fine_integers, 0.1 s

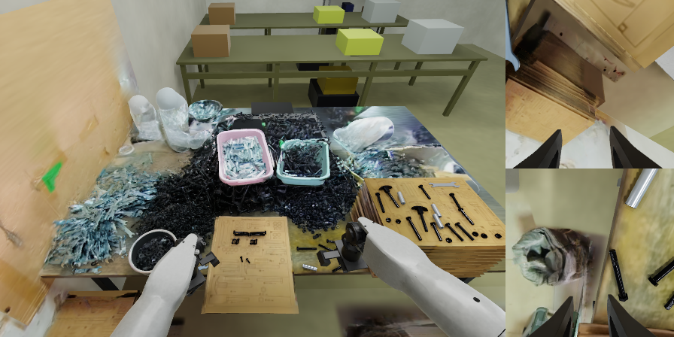R 568 -238 100, 1 -1 -100, 99 17 1, 27. L 494 285 91, -14 19 -97, -76 -65 -1, 39. Base. Camera 157 59 920, 74 2 -67, 1 -100 -1
56790,-23836,10019,20186,23877,66,2750,49395,28452,9128,-27390,12602,3183,3889,0,0,0

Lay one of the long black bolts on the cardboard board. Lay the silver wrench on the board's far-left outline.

56797,-23837,10019,20190,23864,76,2781,49399,28447,9136,-27401,12610,3172,3956,941,-48,0
